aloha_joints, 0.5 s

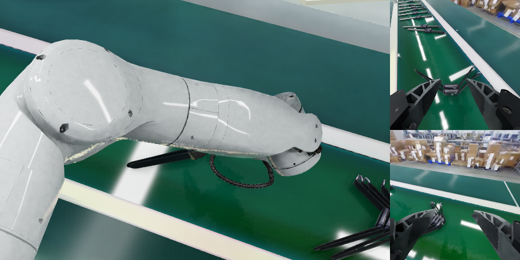R joints -91 -83 117 -119 -27 52 61, 466 -296 153, 80 22 -56, 26 -96 -1, 79. L joints -2 -83 38 -69 -165 -43 82, 518 168 74, 30 62 -73, 89 -45 -3, 52. Camera 96 15 784, 50 19 -85, 36 -93 0
[-0.035, -1.450, 0.661, -1.203, -2.876, -0.747, 1.433, 0.66, -1.584, -1.457, 2.042, -2.082, -0.465, 0.916, 1.072, 1.00]

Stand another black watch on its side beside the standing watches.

[-0.012, -1.224, 0.623, -1.050, -2.880, -0.315, 1.236, 0.67, -1.584, -1.457, 2.042, -2.082, -0.465, 0.916, 1.072, 1.00]
